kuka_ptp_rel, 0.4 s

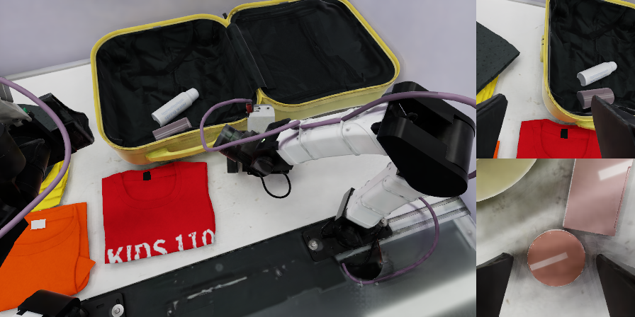R joints 45 84 38 -25 36 58, 238 -167 22, 61 -22 -76, -32 -95 1, 86. L joints -30 47 44 -12 -24 -21, 293 202 267, 97 -8 -24, -2 -97 25, 91. Camera -117 -8 719, 47 -15 -87, -31 -95 -1

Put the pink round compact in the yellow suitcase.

R: PTP_REL {A1 0.16, A2 -0.08, A3 0.11, A4 -0.30, A5 0.03, A6 0.16}
R: GRIP(86.1)
